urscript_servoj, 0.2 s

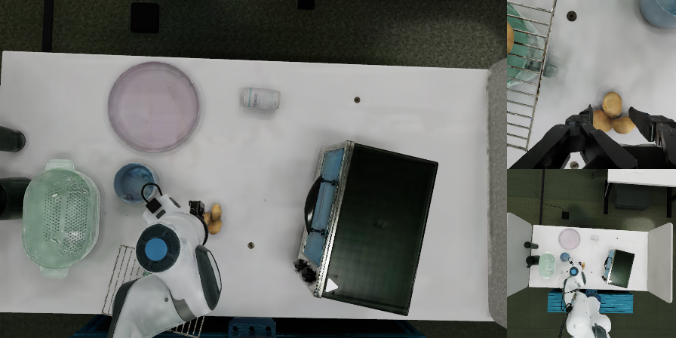R joints 22 14 -1 -150 -2 161 -66, 385 147 63, -2 -1 -100, 100 -1 -2, 53. Camera 504 28 935, 4 -2 -100, 2 -100 3
servoj([0.3878, 0.2384, -0.0191, -2.6248, -0.0323, 2.8183, -1.1494])
rq_move(91)

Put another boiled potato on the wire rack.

servoj([0.3783, 0.2463, -0.0194, -2.6283, -0.0290, 2.8483, -1.1633])
rq_move(90)
